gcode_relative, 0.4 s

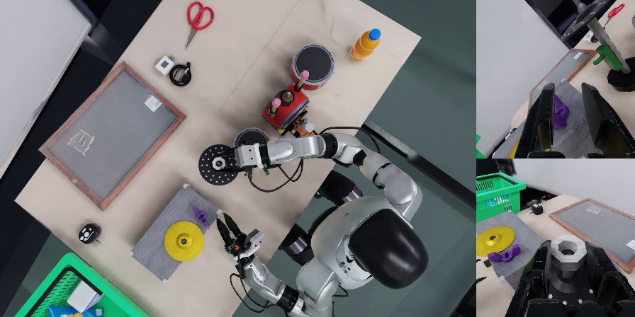R 352 134 213, 50 83 -25, 86 -51 -1, 32. L 238 225 140, 98 -18 2, -12 -72 -68, 25. Camera 257 149 1194, 7 -6 -100, -66 -75 0

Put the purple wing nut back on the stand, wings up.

T1 G91 G1 X0.4 Y-0.2 Z0.9 A0.1 B-0.1 C0.1 S0.0
T2 G91 G1 X-8.5 Y30.0 Z-22.2 A-29.9 B8.5 C2.9 S26.2
